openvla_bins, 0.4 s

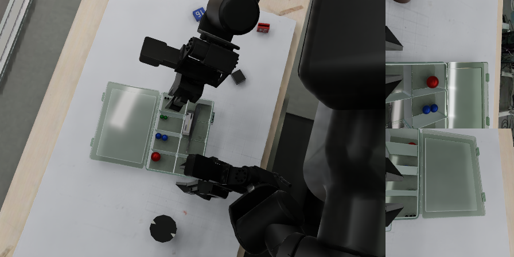R -45 -66 1052, -39 37 84, 17 -87 46, 31. L -17 113 1065, -68 3 73, 21 -95 23, 33. Camera 1103, 0 -23 -97

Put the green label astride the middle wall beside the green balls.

131 129 116 142 93 111 75 129 127 82 126 131 133 82
